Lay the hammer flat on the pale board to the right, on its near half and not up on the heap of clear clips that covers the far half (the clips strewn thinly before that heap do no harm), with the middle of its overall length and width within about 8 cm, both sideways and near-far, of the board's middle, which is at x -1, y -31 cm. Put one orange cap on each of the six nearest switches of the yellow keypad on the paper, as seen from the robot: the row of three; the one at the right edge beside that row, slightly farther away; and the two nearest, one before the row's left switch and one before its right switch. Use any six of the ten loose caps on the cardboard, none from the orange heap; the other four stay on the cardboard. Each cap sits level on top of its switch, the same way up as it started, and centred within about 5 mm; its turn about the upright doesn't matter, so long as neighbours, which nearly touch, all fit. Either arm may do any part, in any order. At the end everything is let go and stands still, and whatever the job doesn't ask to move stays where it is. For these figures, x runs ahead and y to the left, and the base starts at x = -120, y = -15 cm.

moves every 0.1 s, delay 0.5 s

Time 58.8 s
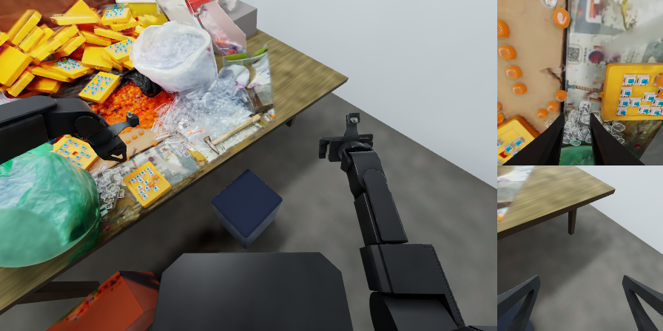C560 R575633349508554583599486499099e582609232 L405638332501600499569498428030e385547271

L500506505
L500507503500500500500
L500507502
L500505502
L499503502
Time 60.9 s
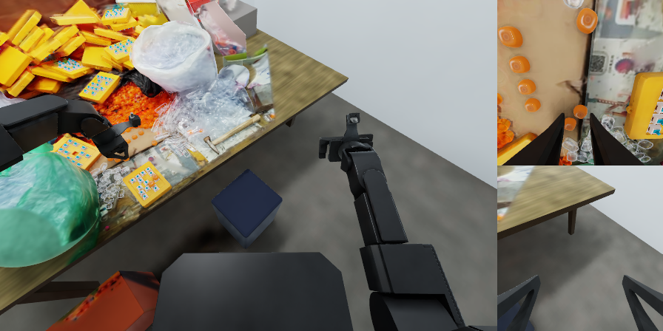C560 R575633349508554583599486499099e582609232 L402645338501600502568500426030e391550278

L500504496
L500504496499500500495
L500504496499500500495
L500504497500500500492
L500502498500500500492
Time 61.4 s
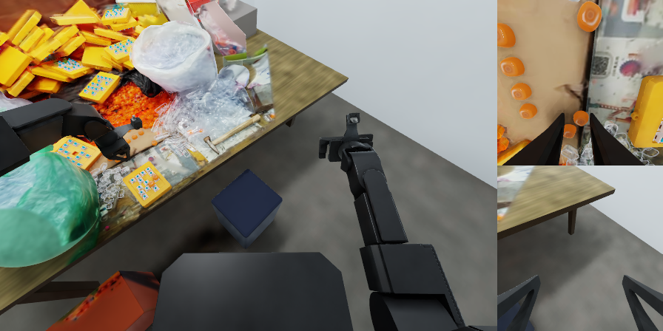C560 R575633349508554583599486499099e582609232 L402647338501600501568500426030e393551279

L501501498499500500492
L502501498499501500492
L501501499500501500492
L502501499500500499495
L501501499500500500495
L501499499500500500506
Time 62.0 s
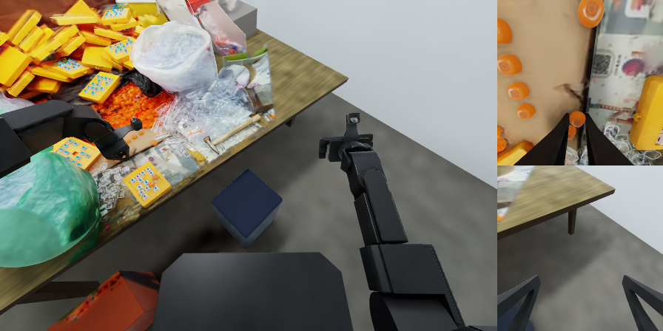C560 R575633349508554583599486499099e582609232 L401648337500600501568501427018e393552278

L501496499
L500492499
L501489500
L498478501
L496468501502498500500
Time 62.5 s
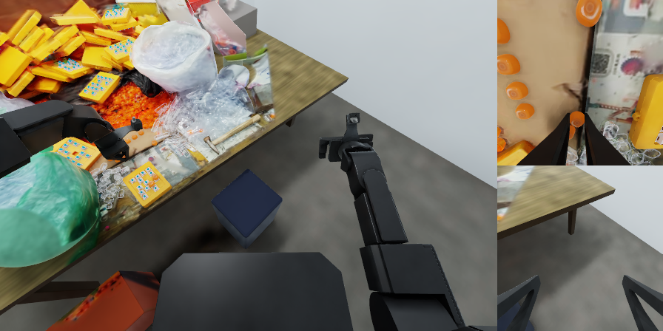C560 R575633349508554583599486499099e582609232 L401648337500600501568500427017e393552278

L504466499503491499500
L514469496504484499500
L523479491503484498500
L526491483501485497500
L524494484501485498500
